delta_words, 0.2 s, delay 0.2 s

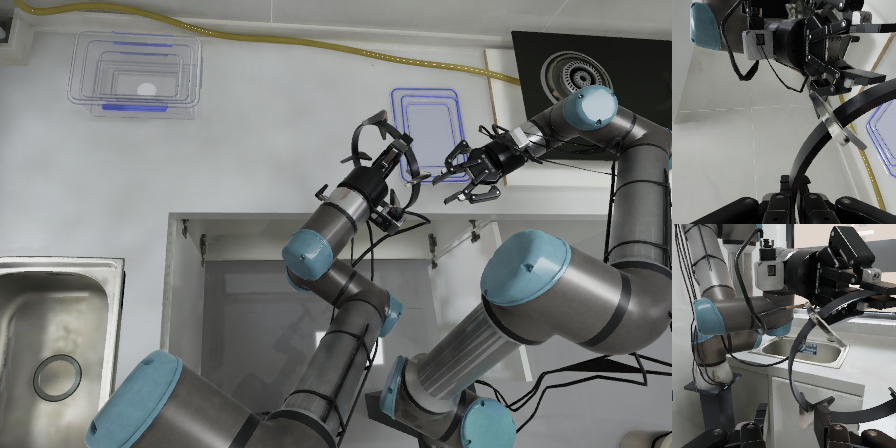R 336 863 363, -84 27 -47, -48 4 88, 42. L 230 770 415, 60 17 78, -15 98 -10, 8. Camera 1151, 13 94 31, 99 -13 0

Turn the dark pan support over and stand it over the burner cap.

R left 26 down 1 near 10 ccw 3 tipleft 2 open 1 L right 0 close 8
